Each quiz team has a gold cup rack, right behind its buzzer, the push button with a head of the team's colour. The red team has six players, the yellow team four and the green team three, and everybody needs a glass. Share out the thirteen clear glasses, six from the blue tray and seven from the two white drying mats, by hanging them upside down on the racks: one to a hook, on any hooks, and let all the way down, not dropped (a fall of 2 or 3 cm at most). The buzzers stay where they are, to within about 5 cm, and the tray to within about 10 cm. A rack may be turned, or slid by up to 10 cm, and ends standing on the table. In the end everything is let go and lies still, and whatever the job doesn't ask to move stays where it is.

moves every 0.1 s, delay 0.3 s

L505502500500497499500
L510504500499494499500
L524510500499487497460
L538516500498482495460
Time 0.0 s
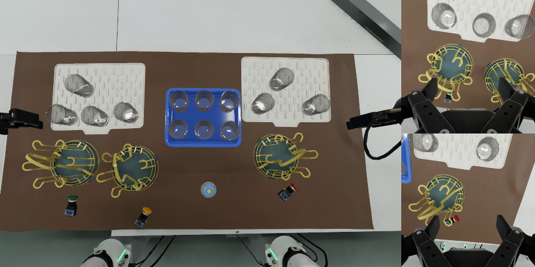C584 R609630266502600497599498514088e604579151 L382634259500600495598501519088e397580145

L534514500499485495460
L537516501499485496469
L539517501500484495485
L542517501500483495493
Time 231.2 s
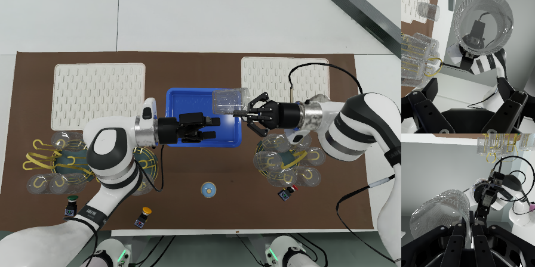C584 R522636273400500501499505400007e601583166 L515635264600504507502404526087e410584157

R501503498 L500498522504502498500
R500503502 L500497516504502498500
R499502504 L500498513504502499500
R499502504 L500498511504502499500
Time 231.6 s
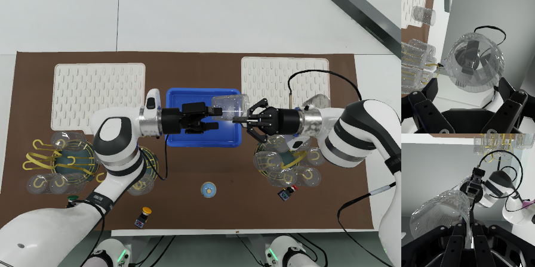C584 R522636269400500501499503400007e601582163 L517635270600501507500403526087e411587164

R499501504 L499498511504503499500
R499501504 L499498511504503500500
R499500503 L499498510503503500500
R499500503 L499499509503503500500
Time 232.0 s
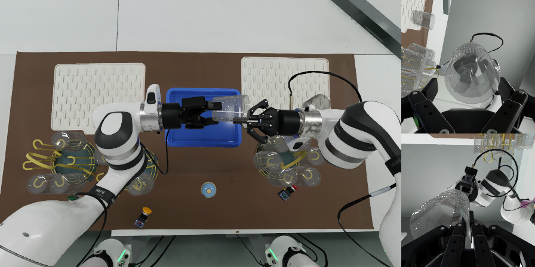C584 R523637268400500502498502400007e601582162 L516636274600500508498403525087e412589167

R499500503 L499499506503503500500
R499500503 L499498504503503500500
R499500503 L499497502503503500500
R499500503 L499497501503503500500
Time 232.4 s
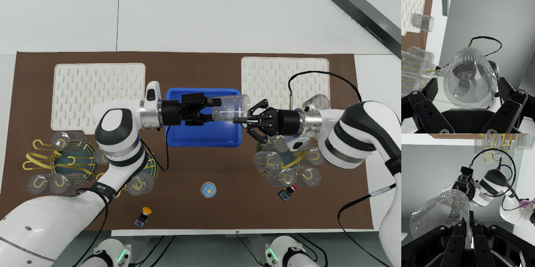C584 R523637269400500502498502400007e601582162 L516637277600500508498403525087e412590169

R499500502 L499496501503503500500
R499501502 L499496501503503500500
R499502502 L499498501503503501500
R499502501 L500501501503503501500
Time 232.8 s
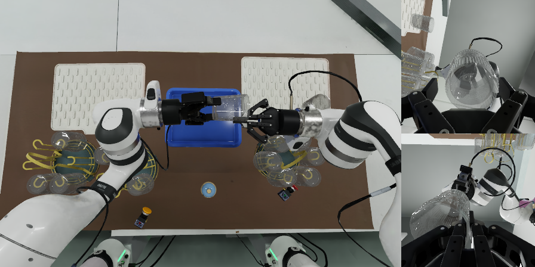C584 R523636269400500502498503400007e601582162 L516637277600500508498403525087e412591170

R499502501
hold
hold
hold
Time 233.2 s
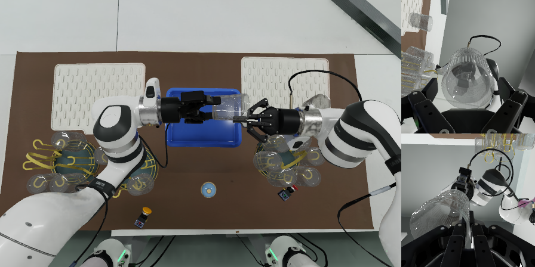C584 R522637269400500502498503400007e601582163 L516636278600499506498403523087e412591170

L500499498
L500498498
L500499498
L500499498
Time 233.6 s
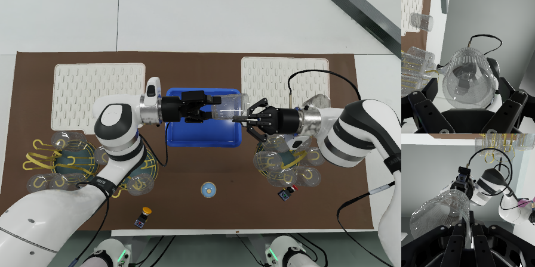C584 R522637269400500502498503400007e601582163 L516636278600500505498403522087e412592171

hold
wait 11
L499501499499499501460
L499501499499499501460
L499501500499499501460
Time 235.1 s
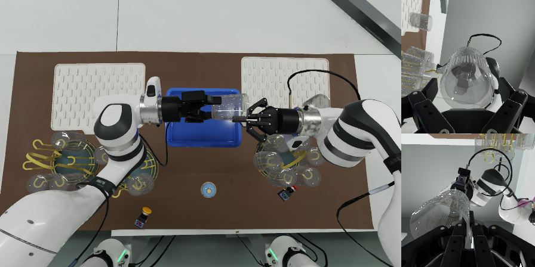C584 R522637269400500502498503400007e601582163 L516636278600499505498402522087e412592171

L499501500499499501460
L500501500499499500460
L500501501499499500460
R501500500500500500533 L500501501499499500460
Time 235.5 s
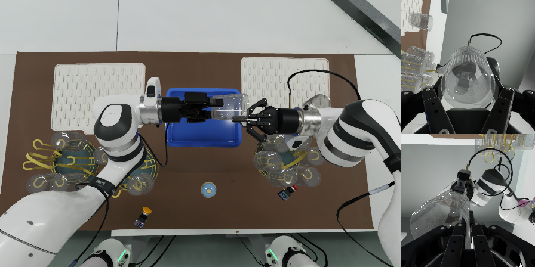C584 R522637269400500502498503400007e601582163 L516636278600500505499402522068e412592171

R501500500500500500533
R505500500500501499533 L498501501
R507501499500500499522 L496497500
R513501499500500499510 L493493501
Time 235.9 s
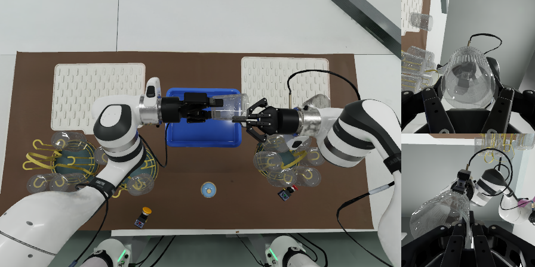C584 R522637269400500502498503400012e601582163 L516636278600500505499403522068e412591171

R518502498 L489491502
R526505498500499496500 L481491499502501502490
R533507498500499493500 L474492495502502505490
R541511499500498487500 L466493487503504510490
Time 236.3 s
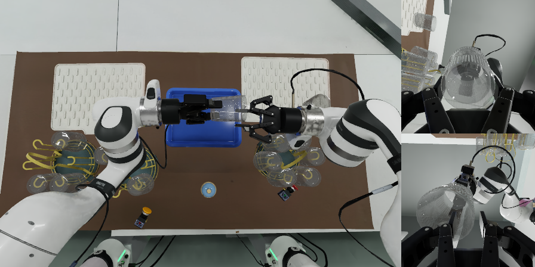C584 R524636270400499503497503400039e601582163 L515638277600501506500403524068e412591170

R546513500500498482500 L461493480504505514490
R538511500499499484500 L466491480503505512490
R537511502499499483500 L465491475503505513490
R538515503499499482500 L464493472503506514490
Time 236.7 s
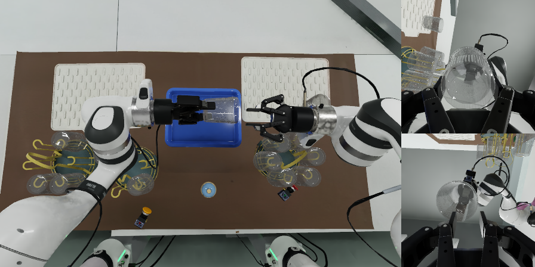C584 R532637271400504503497505400039e603582163 L510639276600507505506403522068e410590168

R537518505499499481500 L465495471503506514490
R540520507499500480500 L463495470503506514490
R541521509499501479500 L461495467503506515490
R538521508499501480500 L464495469502506514490
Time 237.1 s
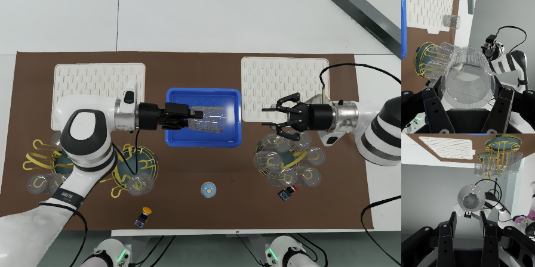C584 R545640272402521501500507400039e605581161 L499640269597526501525405517068e407585159

R538521509499501480500 L463495467502506514490
R540523509499500479500 L462495466503506515490
R538522509499501481500 L465496469502505514490
R540523510499501480500 L463495468502505515490
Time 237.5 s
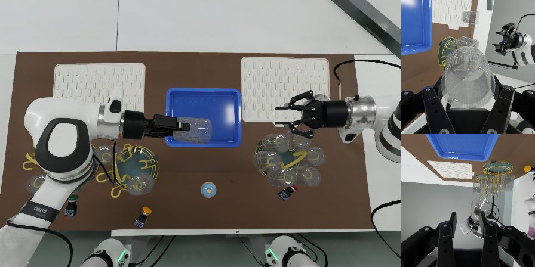C584 R555644274407537501502508400039e606581161 L490640261591540498540409513068e404581151

R541525511499501480500 L462495467502506516490
R539525511499500481500 L464495469502506515490
R540526513500500480500 L463495468502505515490
R543529514499500480500 L462496467502505516490
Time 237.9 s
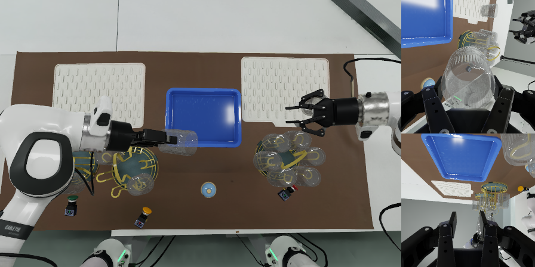C584 R566649276415553502503509400039e606581161 L480641253583556496556417507068e402579141

R540529514499501481500 L465497469502505515490
R542530515499501481500 L464496468502505515490
R543532515499501480500 L463497467502505516490
R541530514499501481500 L465497469502505515490
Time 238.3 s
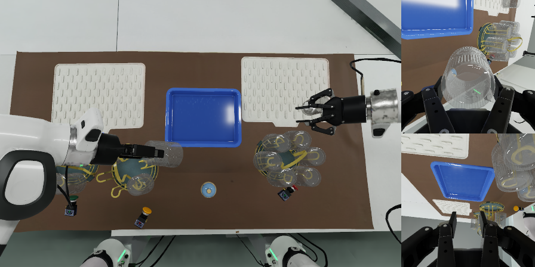C584 R578655278428569503506510401039e607582161 L468642243570571494572430501068e400578130

R542530514500500480500 L464497468503505516490
R543531514500500479500 L463497467503505517490
R540530514500501481500 L465497469503504517490
R540531514500501481500 L464497468503504517490
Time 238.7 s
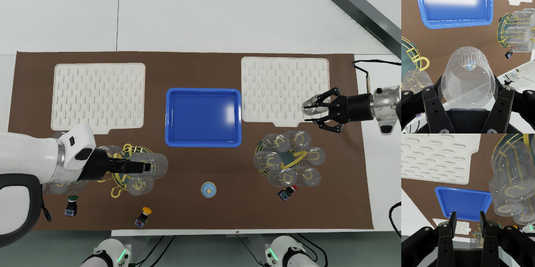C584 R590662281441581504507510401039e607582163 L458643234557582493582443495068e399578121

R542533514500501480500 L463497468503504518490
R540532514499500481500 L464497469502504517490
R539532513499500480500 L464497469503504517490
R537531513500500480500 L465497471503504517490
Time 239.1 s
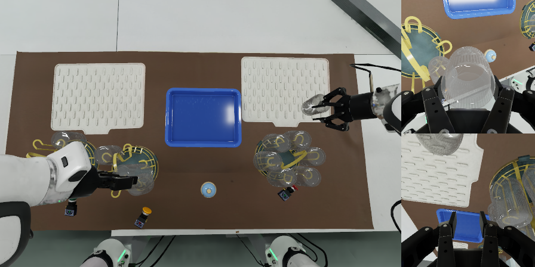C584 R601669283457590505509510401039e607583165 L448644225541591494590459489068e399580112

R533528513500500481500 L468497473503503516490
R524522511500501486500 L477496480502502512490
R520520508500501487500 L480496483501502511490
R520518507500501488500 L481496485501502510490
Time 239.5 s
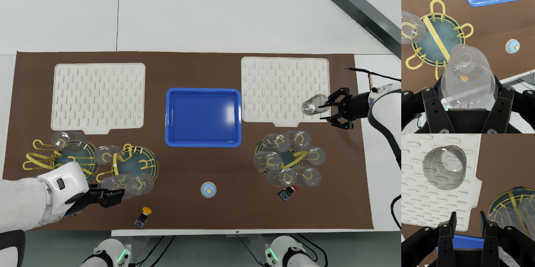C584 R612676286474596506512509401039e607584168 L438645217524597495595475483068e399582103

R519517506500500488500 L482496487501502510490
R517517505500500489500 L484495488501501509490
R514516504500500490500 L486495489500501508490
R512515504500501492500 L487494490500501507490
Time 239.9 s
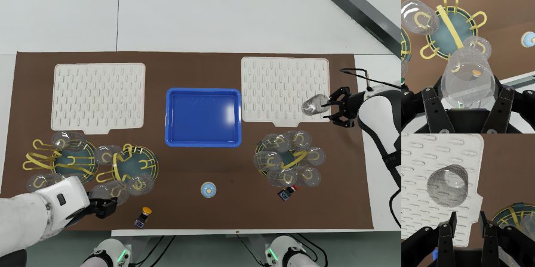C584 R618680288485599506512508401039e607585170 L433645212514599497597486480068e400584097

R511515503500501492500 L488494491500501507490
R512515502500501492500 L488494491500501507490
R512515502500500491500 L488494491500501507490
R509513502500500493500 L490493492500500506490
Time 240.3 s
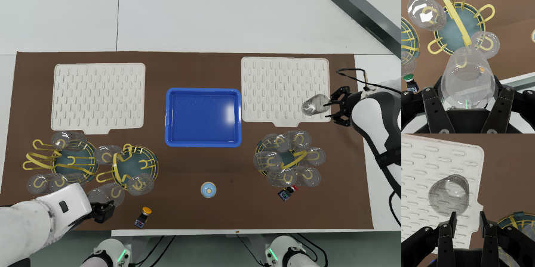C584 R621682289491599507513508401039e606585171 L430646210507600498597493478068e400585094

R506512501500500495500 L492493494500500504490
R505510501501501496500 L493493495
R505510501501501496500 L494493496
R505509500500501496500 L494493497
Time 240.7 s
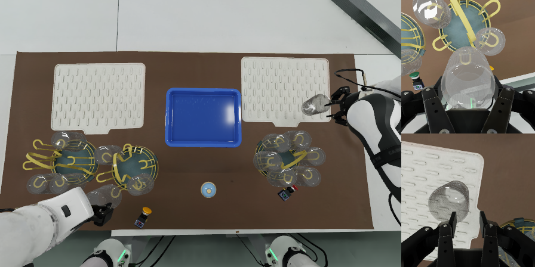C584 R623683289496600507514507401039e606586171 L428646208502600499597497477068e401586093

R504509499500500496500 L494493497
R502508500 L496493498
R501506500 L498493499
R501503500 L500494501
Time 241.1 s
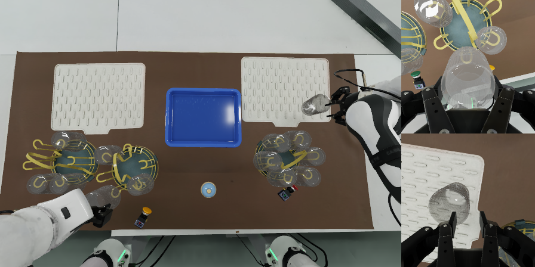C584 R624684290498600507513507401039e606586171 L428646207502600499597498477068e401586092

L501495502
L501497502
L501499502
L500501502
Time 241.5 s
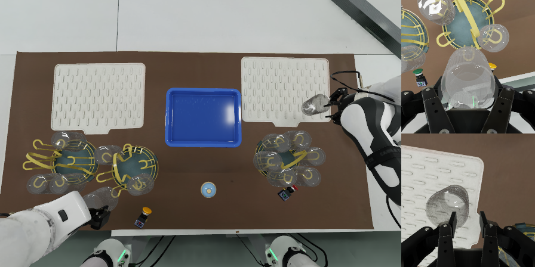C584 R624686290500600507514507401039e606586172 L427645206500600499598499478068e401587091

L500501502
L500502502
L501502502
L501502502
L501501502
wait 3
